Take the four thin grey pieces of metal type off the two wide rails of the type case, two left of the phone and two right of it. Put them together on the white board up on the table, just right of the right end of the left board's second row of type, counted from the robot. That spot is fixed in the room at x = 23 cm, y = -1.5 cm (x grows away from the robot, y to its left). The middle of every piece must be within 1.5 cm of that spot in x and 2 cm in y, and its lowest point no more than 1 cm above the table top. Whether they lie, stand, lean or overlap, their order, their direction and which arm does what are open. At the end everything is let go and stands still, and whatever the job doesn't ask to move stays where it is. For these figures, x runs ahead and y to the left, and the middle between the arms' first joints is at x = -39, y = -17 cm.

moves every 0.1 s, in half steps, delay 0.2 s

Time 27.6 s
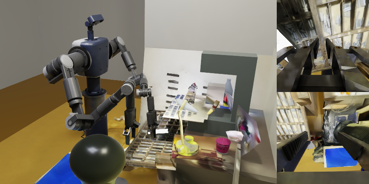C520 R486692571500600498462498408075e425659569 L525736661509599492444499417019e506649748

hold
hold
L498502501500500500495
L499502503500500500495
L498502501
L498504501e469526497
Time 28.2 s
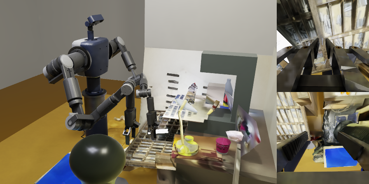C520 R486692571500600498462498408075e425659569 L525737661510599492444499417016e505649748

L498506501e461532496
L488506496
L492504498
L500504500
hold
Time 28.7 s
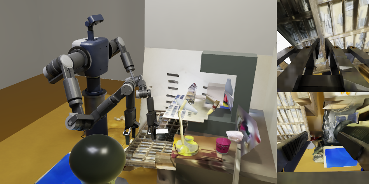C520 R486692571500600498462498408075e425659569 L525738661510599492444499417014e501653748

L500504500
L500504500
L500502500
L499502498
L498504501
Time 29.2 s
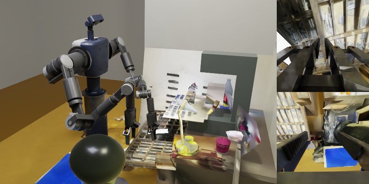C520 R486692571500600498462498408075e425659569 L526738662510599492444499417014e501653748

L500504500
L500504500
L498504501
hold
L499502498
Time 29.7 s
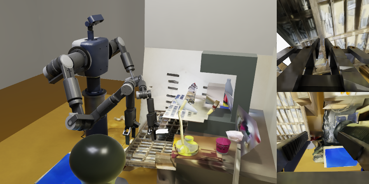C520 R486692571500600498462498408075e425659569 L526739661510599492444499417014e501653748

L500502500
L500502500
L499504498
L500504500
L500504500
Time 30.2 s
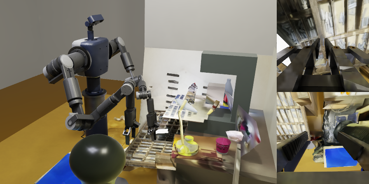C520 R486692571500600498462498408075e425659569 L526740662510599492444499417014e501653748

L500500500
L500500500
L500500500
L499498503
hold
hold
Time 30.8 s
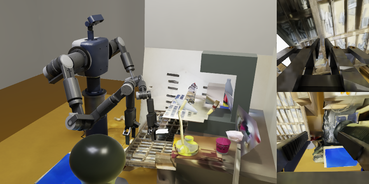C520 R486692571500600498462498408075e425659569 L526740661510599492444499417014e501653748

hold
hold
L500500500500500500492
L500500500500500500492
hold
hold
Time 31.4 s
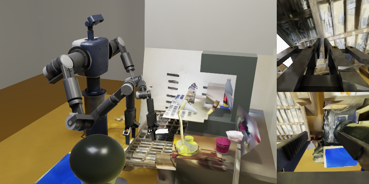C520 R486692571500600498462498408075e425659569 L526740661510599492444499417005e501653748

hold
hold
L500494500
L500486500
L502464503
L506442508
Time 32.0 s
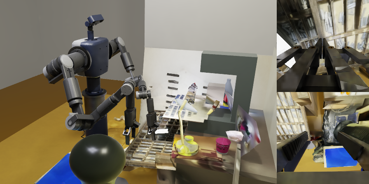C520 R486692571500600498462498408075e425659569 L525739662510599492444499417002e501653748

L511424519500496500500e504504509
L516414530501490502500e507502510
L512412528499488506500
L518410529501490504500
L523408530501490502500
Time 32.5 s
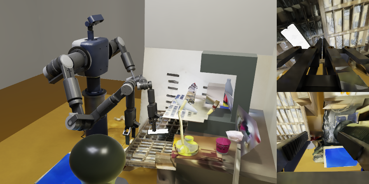C520 R486692571500600498462498408075e425659569 L527721667509599494447500415002e504652750

L525408526501490502500
L528410527499490503500
L531408525499490503500e549448508
L539408524501488502500e556434508
L550408527503488501500
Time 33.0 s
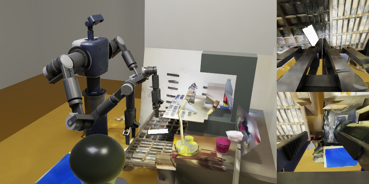C520 R486692571500600498462498408075e425659569 L532698676505600496456499410002e511645751

L551412521501490502500
L550414517501490502500
L568420521500494500500e554412519
L583426526e559408533
L564452522
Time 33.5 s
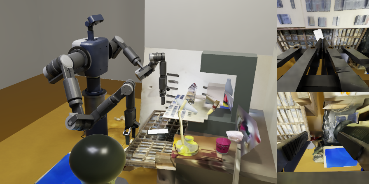C520 R486692571500600498462498408075e425659569 L543676682502600498465499406002e521630751

L519484506
L501500502
hold
L525514505e505496507
L581546522e515492521
L624570546e521492534
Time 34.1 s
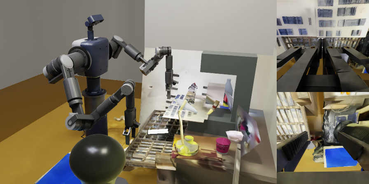C520 R486692571500600498462498408075e425659569 L553668685503600498465499406002e528619756

L604560550e516492528
L546526529e509496513
L508504509
hold
hold
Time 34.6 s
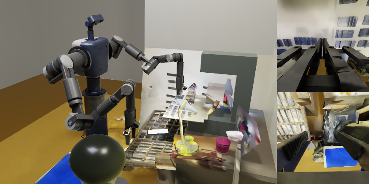C520 R486692571500600498462498408075e425659569 L573680693503600499466500406002e531618761

hold
hold
L500498500500500500519
L500494500500500500519
L500482500500500500513
L500470500
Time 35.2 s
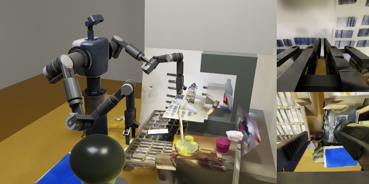C520 R486692571500600498462498408075e425659569 L573680693504600499466500406012e531617761

L477456501500516500500
L453450503500532500500
L436446505499536498500
L421444508499536498500
L415444507500536500500
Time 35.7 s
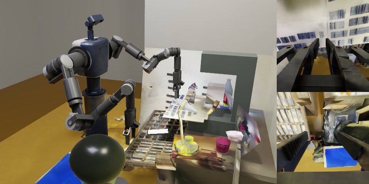C520 R486692571500600498462498408075e425659569 L566669693503600498452500412019e532616762

L412444507500536500500
L451468502497520499500
L490492500e505494507
Le505492504
hold
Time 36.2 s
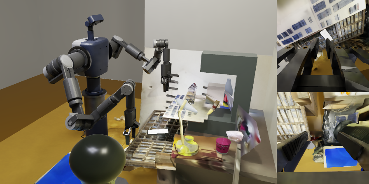C520 R486692571500600498462498408075e425659569 L548658695502600497430499428019e532617763

hold
hold
L495522493e494510495
L485580474503496501500e480544485
L465652456507492500500e457584473
L435708445507492500500e432618469
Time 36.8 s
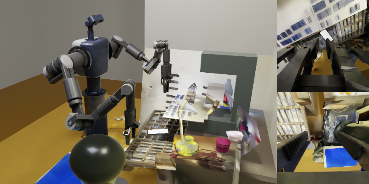C520 R486692571500600498462498408075e425659569 L548662694503600497431500428019e531621763

L403740440504496499500e408636468
L371740443504502499500e391634473
L351720445501508497500e381622475
L348676449496510498500e385600482
L366628461496510501500e404572488
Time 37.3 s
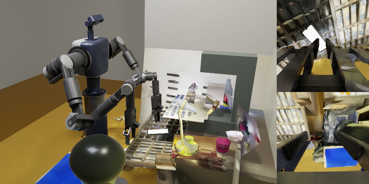C520 R486692571500600498462498408075e425659569 L529716678508600500434505425019e512648756

L410574475498506501500e438540491
L458528492e475516495
L489506498
hold
hold
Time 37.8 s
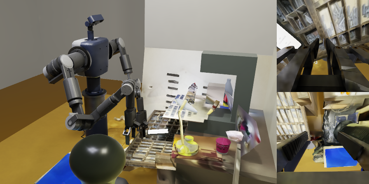C520 R486692571500600498462498408075e425659569 L507740671509600498430504428019e494663753

hold
L500502500500502500495
L498502501500504500495
L498502501e471518500
L498504501500504500500e463522499
L486506497
L493504500
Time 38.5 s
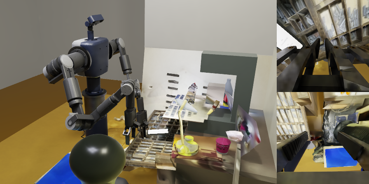C520 R486692571500600498462498408075e425659569 L507740671510600497429505429014e492664753

L497504499
L500506500e478512500
Le480512499
L493504500
L497504499
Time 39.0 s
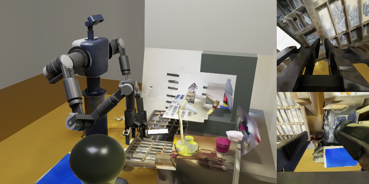C520 R486692571500600498462498408075e425659569 L507741670509600497429504430014e488666753

hold
L500504500
L500506500
hold
hold
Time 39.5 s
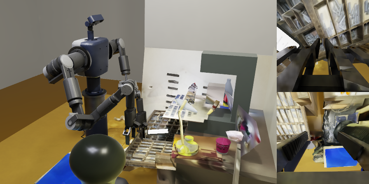C520 R486692571500600498462498408075e425659569 L506742671509600497429504430014e488666753

L498502501
L500504500
L500504500
L500500500
hold
L498500501
L499498503
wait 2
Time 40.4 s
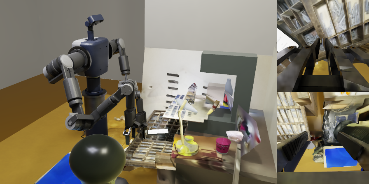C520 R486692571500600498462498408075e425659569 L506742670509600497429504430014e487666753

hold
hold
L500500500500500500492
L500500500500500500492
hold
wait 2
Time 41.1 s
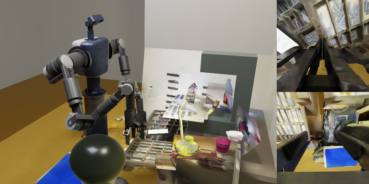C520 R486692571500600498462498408075e425659569 L506742670509600497429504430001e487666753

hold
hold
L500502500
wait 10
L500492500
L500486500
L503462505
L504442509
L515424519498492501500
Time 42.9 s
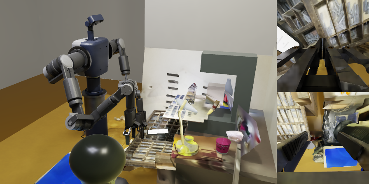C520 R486692571500600498462498408075e425659569 L506740671509600497429504430002e488666753

L523412530499486503500
L532410529499484503500
L539410524499484503500
L546410522499484503500
L552412520497482502500
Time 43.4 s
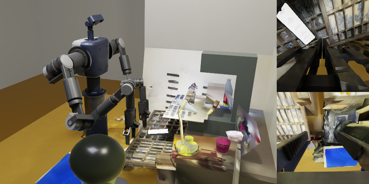C520 R486692571500600498462498408075e425659569 L511719679507600499435504424002e493663753

L559416515498482501500e563452500
L562418513499484503500e576438501
L577416513500484500500
L579420509500482500500
L577424506498482501500e566424504
